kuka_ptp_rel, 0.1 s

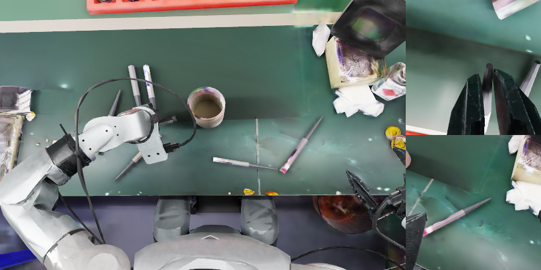R joints 28 -39 -70 -48 35 67 67, 164 -276 192, 74 32 -59, 40 -92 0, 82. L joints -58 63 -67 -11 40 -20 -63, 280 127 30, 28 -5 -96, -22 97 -12, 7. Camera 156 -9 701, 12 4 -99, -1 -100 -4

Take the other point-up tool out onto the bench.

L: PTP_REL {A1 -0.03, A2 -0.68, A3 -0.71, A4 0.20, A5 1.62, A6 -0.14, A7 -0.01}
L: GRIP(4.5)
